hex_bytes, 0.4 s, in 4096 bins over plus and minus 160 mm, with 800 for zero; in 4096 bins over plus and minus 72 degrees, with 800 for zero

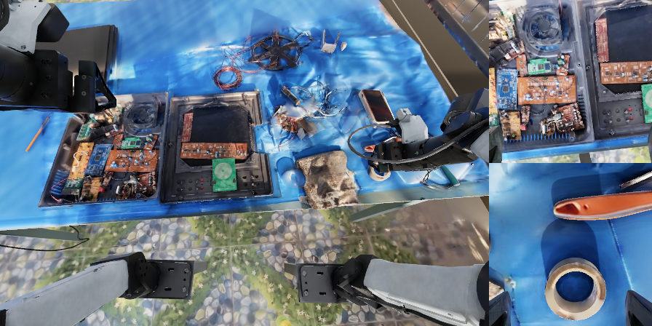R 371 483 226, 0 95 31, 100 -2 4, 78. L -267 250 227, 1 90 44, 100 1 -4, 98. Camera 547, -1 91 42, 100 1 0

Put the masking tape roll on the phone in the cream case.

8037FC8067FC7FE7FE3478047FE806800800800000
